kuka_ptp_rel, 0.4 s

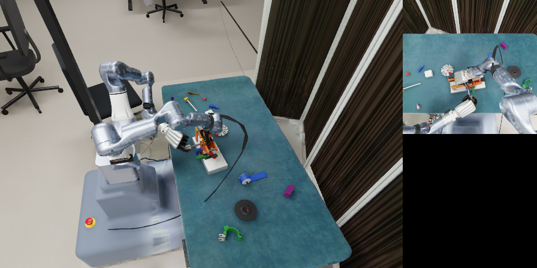R joints 102 -92 -18 -35 -148 55 70, 407 1 121, -29 -44 -85, -13 90 -43, 40, tips -22 95 110, -39 129 134, -34 77 77, -48 82 64, -65 80 58. L joints -34 -106 -7 -94 104 54 85, 301 -18 119, 61 -17 -77, 16 -93 34, 30, tips -5 99 116, 12 122 147, 13 82 71, 32 78 72, 49 80 66. Camera 225 -829 1142, 12 65 -75, 98 -19 -1

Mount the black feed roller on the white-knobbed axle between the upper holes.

R: PTP_REL {A1 0.00, A2 -0.01, A3 -0.09, A4 0.11, A5 -0.12, A6 0.09, A7 0.01}
R: GRIP(0.0)
L: PTP_REL {A1 -1.02, A2 0.59, A3 -0.65, A4 0.98, A5 0.02, A6 0.02, A7 -1.81}
L: GRIP(0.0)
